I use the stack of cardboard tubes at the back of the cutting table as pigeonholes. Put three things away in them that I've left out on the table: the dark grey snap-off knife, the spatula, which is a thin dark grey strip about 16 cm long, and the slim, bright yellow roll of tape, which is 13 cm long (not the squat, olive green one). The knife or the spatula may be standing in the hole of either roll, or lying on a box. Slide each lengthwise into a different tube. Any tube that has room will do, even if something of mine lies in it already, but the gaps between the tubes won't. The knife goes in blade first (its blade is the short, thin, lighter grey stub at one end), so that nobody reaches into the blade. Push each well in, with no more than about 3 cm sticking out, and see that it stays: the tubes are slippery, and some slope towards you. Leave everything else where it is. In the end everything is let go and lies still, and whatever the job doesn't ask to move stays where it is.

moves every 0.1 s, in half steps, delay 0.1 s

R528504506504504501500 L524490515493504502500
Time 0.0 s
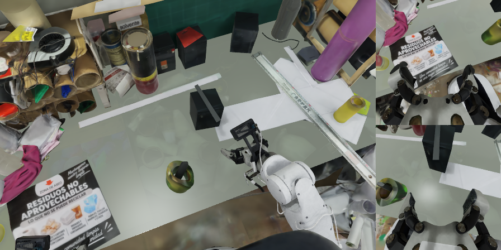C565 R538710334459558570586498551121e599704227 L414707259496559581600499506121e461692148

R557506512508508503500 L546482531485506505500
R576512514508512501500 L563470544487510508500
R550508507504508499500 L544476532492508506500
R549508507504508499494 L544478531492508506500e444498520
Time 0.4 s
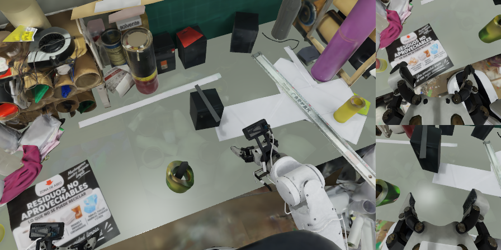C565 R548710337462554575588497547121e603703222 L422704264497566575600502502121e456694153

R559506513508508503494 L551478535487508506500e421494531
R574512513508510503495 L564472542485512507500
R554512509504508499500 L542478530492508506500
R552512508506508500500 L544478532492508506500e428486547
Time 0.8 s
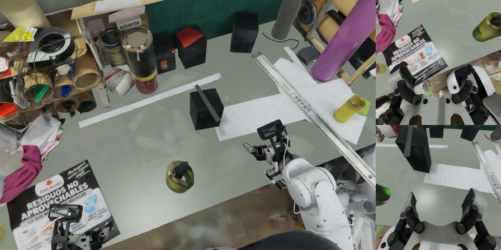C565 R559711339465549580591496542115e605702217 L431701270497573569600506498121e443693161

R562508511508510501500 L552482533485508507500e385460561
R576514512506512502500 L560476540484512509500
R548510509504508501500 L539484529491508507500
R552510508506508500494 L532490528490504509500e394412571
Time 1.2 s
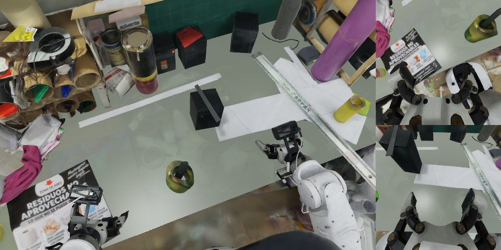C565 R570713341470544584593495536115e607700213 L441697276498578562599508493121e423685174

R564508512508508503494 L549492535485504507500e388382605
R578516513508512503500 L549486541483506513500
R550510509504508499500 L528488529490504509500
R549510507504508501500 L530492530490502509494e474420586
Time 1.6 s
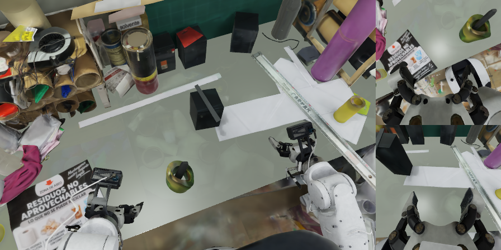C565 R582714344474539588595495530109e608699211 L451695282497584554599511489121e406666192

R562508511508510503500 L546500531485500507494e485402609
R578514513508512501500 L552494544485500512495
R547510506504506501500 L531492532493500508500
R548508509504508501493 L532500530491500507487
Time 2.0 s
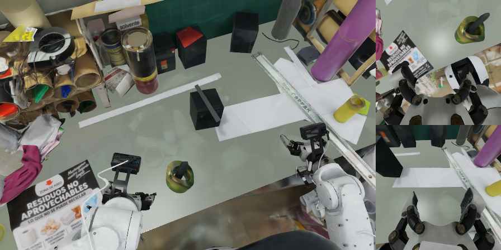C565 R593715346479534592597495524109e609699209 L460695288493589545598514489115e405650212

R561506513508510501493 L546510533485496505487e536438589
R578510515510512501500 L559508542484496509492
R548508509506506502500 L530502530491498507500
R548508509504506501500 L533510527490496505487
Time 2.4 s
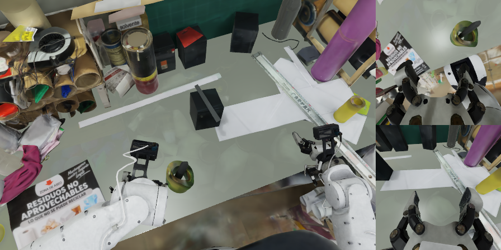C565 R604717348484529594598495518103e609699210 L469697294489592537598516489103e412641228

R559504514508508503500 L544520532485492505487e561464568
R575508516510512501500 L558520540484492509491e583458578
R550506509506508500500 L532510530491494507500
R550506509504508501494 L534512529490494505487
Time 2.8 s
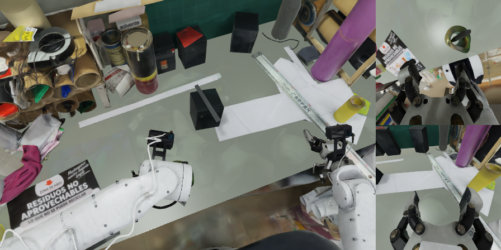C565 R615718351489524596599496512103e610699211 L478700300484595527598519492090e424635240

R559504514508508503494 L544522532485490505487
R573506515509512503500 L559524538485492507491e601478555
R550506509506508502500 L535516527491494507500
R549504511506508502500 L531514532491494507487
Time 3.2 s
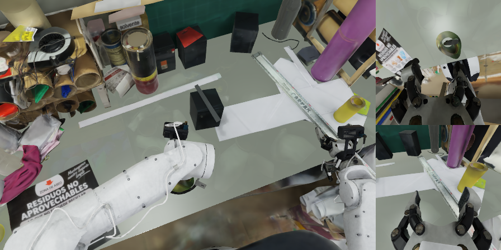C565 R626719353495519598600497506097e611699214 L488704305480597517598521495078e439632249

R561504513508508501500 L543520534485490507487
R569506514508510501500 L556524535485490507492e620492528
R550506509506508502500 L535514527492492506500
R539504510506506502493 L509504518
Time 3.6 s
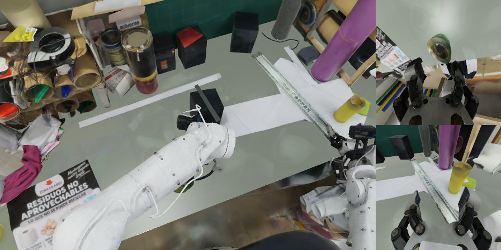C565 R637720355500514599600498500097e612699218 L497708311476597506597525498065e456631254

R537504509506506502493 L498500506
R538502507504506501495 Le510478501
R530502506 Le513474500
R525500507504504501500 L492496506
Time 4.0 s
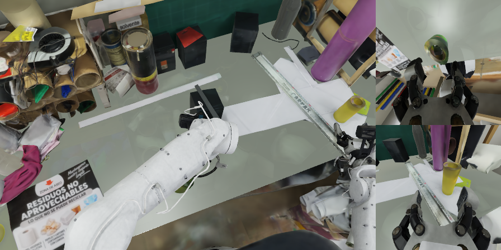C565 R644721356503511599600499497091e613699221 L498708312476597505597524499065e460630255

R520500505
R516502503
R514500503503502499500 Le513474500
R514498503 Le515468499
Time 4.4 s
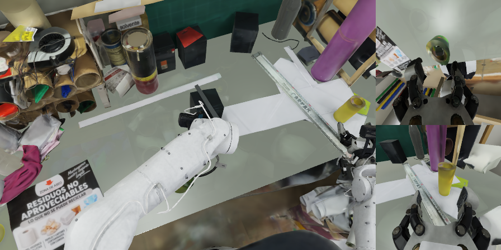C565 R647722357505509599600499495091e614698223 L498708312476597505597524499065e461628255

R514500503 L491496507
R514498503502502501500
R510498501 L503502499
R504500501 L503502499
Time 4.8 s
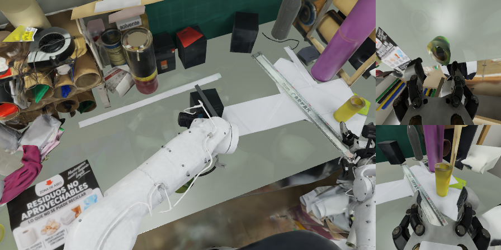C565 R649722358506508599600499494091e614698224 L497708313474596506597526499065e462625255

Le511482500
Le509484499
L497498503
hold
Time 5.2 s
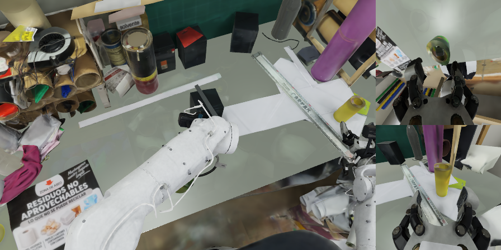C565 R650722358506508599600500494091e614698224 L497708313474596506597526499065e463623255

L503502497
hold
hold
hold
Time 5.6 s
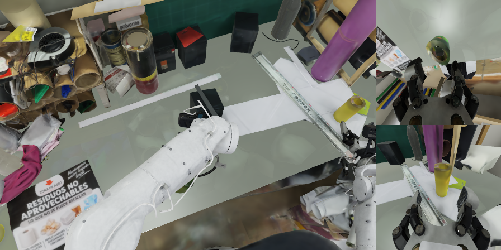C565 R650722358506508599600500494091e614698224 L497708313475597506597525499065e463623255

hold
L497520501497508501500
L497536503495512502500
L495542502495510502500
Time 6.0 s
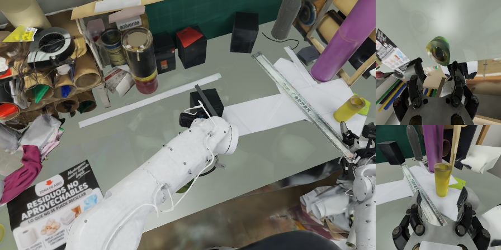C565 R650722358506508599600500494091e614698224 L497710313474596506597526496065e464624255

L495536502497508503500
L496524501497506501500
L498520499498504499491
L496518501500500500491e506500500
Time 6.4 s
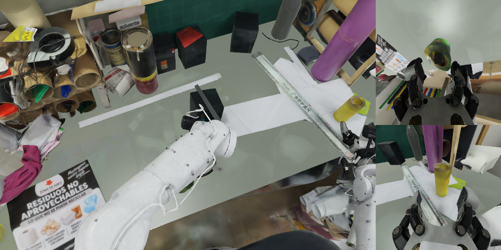C565 R650722358506508599600500494091e614698224 L496716313474596505596527490064e466628255

L494518500500500500494e506500500
L493512502
L495510502
L496512501
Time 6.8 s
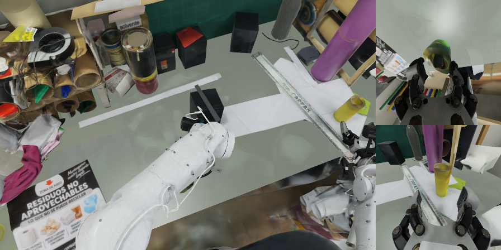C565 R650722358506508599600500494091e614698224 L496719314474596506596527489057e466628255

L496514499
L498512499
L498506499499500502460
L498502499499500502460
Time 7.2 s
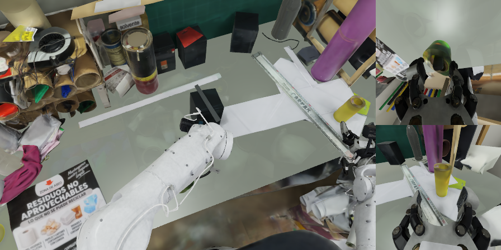C565 R650722358506508599600500494091e614698224 L495720314474596506596527490051e466629255

L499502497498500499460
L498502499500500500475
L498502499500500500475
L501502498500500500475
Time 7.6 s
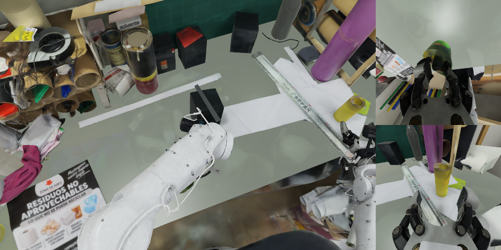C565 R650722358506508599600500494091e614698224 L495721314473596506596527489026e467629255

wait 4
L507456505
L513412511
L517380523
L520380522
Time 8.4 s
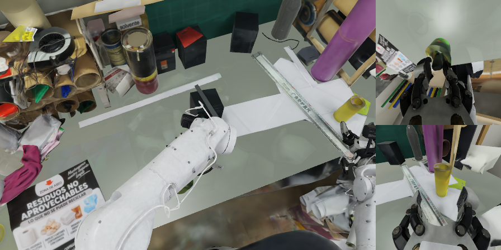C565 R650722358506508599600500494091e614698224 L496711314473596504596527489026e466624255

L483398517513498500490
L446416515522498499490
L427436508521498501490
L435448504521498501490
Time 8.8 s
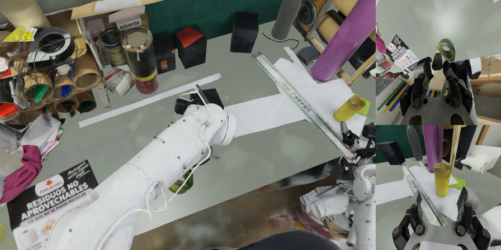C565 R650722358506508599600500494091e614698224 L491693317473595512596528493026e460612252

L440456502519500500490
L461470501511500500490e468460478
L463470502513500500490e473460475
L445464506518500504490
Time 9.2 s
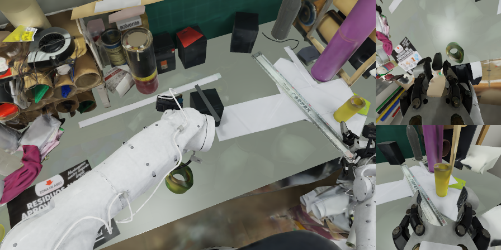C565 R650722358506508599600500494091e614698224 L481687317473594522596528497026e448604247

L430456505520496503490
L431460503523496502490
L434462502525498501490
L447468500519498500490
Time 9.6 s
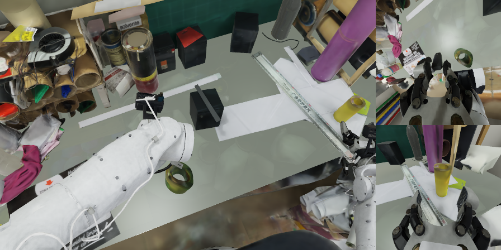C565 R650722358506508599600500494091e614698224 L467680318471589535595530503026e437599240

L446470502523498502490
L439470506529500502490
L455480501519500500490
L458484500521498501490
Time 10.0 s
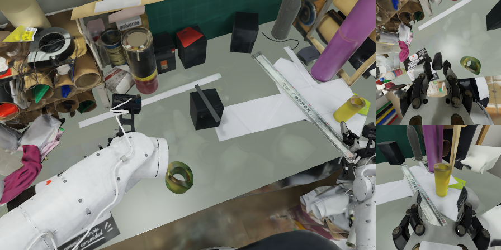C565 R650722358506508599600500494091e614698224 L456675319470582549595529509026e425599232

L446480504531498503490
L434484500534498501490e442518448
L439490498534498501490e461498450
L440494496533496503490
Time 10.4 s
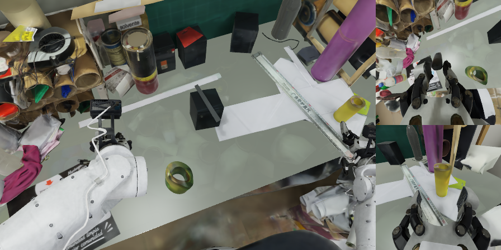C565 R650722358506508599600500494091e614698224 L445672320469569565595527516026e415601224

L437490499534498506490
L439492499536498506490
L441500498535496502490e474516472
L444504497535498504490
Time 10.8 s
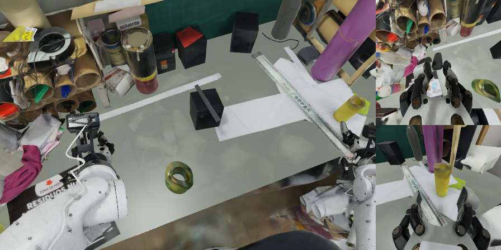C565 R650722358506508599600500494091e614698224 L433670321466549580594524525026e410601217

L446508498535498502490
L447514494534496501490e469556480
L448514496534496501490e476556485
L448514498535496504490
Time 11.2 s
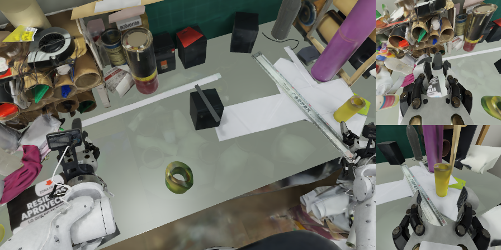C565 R650722358506508599600500494091e614698224 L423670321465525590593518531026e404611212

L445514500535496504490
L447512500535498502490
L447510500535498502490
L466508499521496501490
